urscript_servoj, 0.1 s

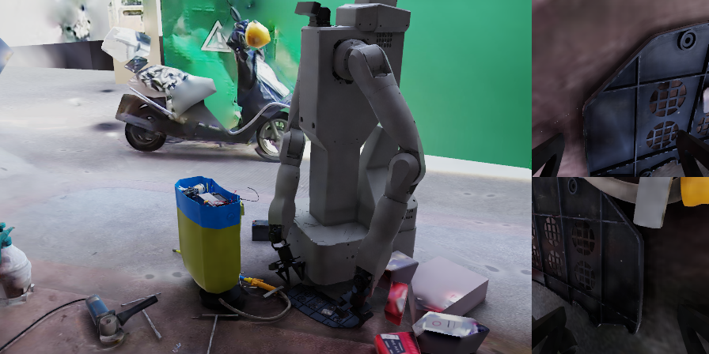R joints -16 0 77 26 -59 -25 19, 235 136 42, -18 55 -81, 39 -72 -57, 89. L joints -10 42 -46 -48 81 22 10, 124 443 31, 6 -25 -97, 37 -89 26, 89. Camera 942 1776 1176, -31 -89 -34, -94 33 0
servoj([-0.2815, 0.0024, 1.3357, 0.4604, -1.0290, -0.4429, 0.3273]) # right
rq_move(3) # right
servoj([-0.1809, 0.7251, -0.8082, -0.8360, 1.4059, 0.3902, 0.1717]) # left
rq_move(3) # left

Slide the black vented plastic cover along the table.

servoj([-0.2848, 0.0094, 1.3371, 0.4450, -1.0272, -0.4373, 0.3344]) # right
servoj([-0.1679, 0.7143, -0.8179, -0.8143, 1.3917, 0.3895, 0.1859]) # left
rq_move(0) # left
